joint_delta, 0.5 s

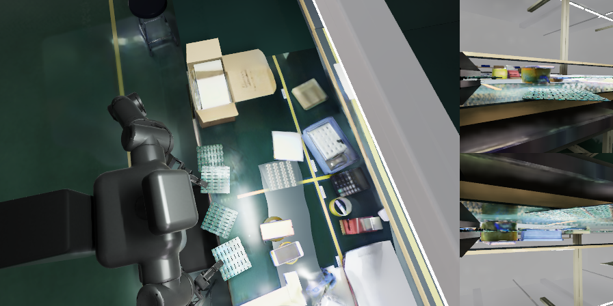R joints 59 -40 12 -104 78 1 -53, 129 -219 35, 86 50 -5, 4 2 100, 4. L joints 40 56 -45 -109 -72 21 49, 128 138 35, 78 -63 -4, -5 0 -100, 4. Camera 197 -114 1213, 7 31 -95, 98 -22 0

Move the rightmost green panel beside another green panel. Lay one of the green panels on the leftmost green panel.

R420405547440556391614496 L575607556464630506555496
